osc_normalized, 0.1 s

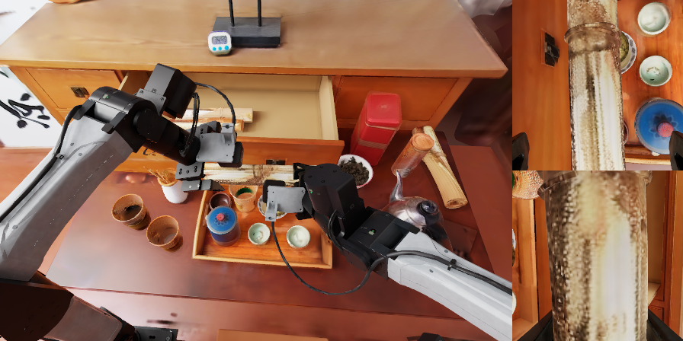R 337 -56 198, 81 33 -48, 51 1 86, 48. L 327 107 241, 21 -49 -85, -97 2 -25, 91. Camera 13 -1 698, 56 6 -83, 6 -100 -3

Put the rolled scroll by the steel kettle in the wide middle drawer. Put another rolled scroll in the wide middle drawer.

[0.000, 0.000, 0.000, 0.000, 0.000, 0.000, 0.22, 0.013, -0.015, -0.025, -0.002, -0.005, 0.001, -0.87]
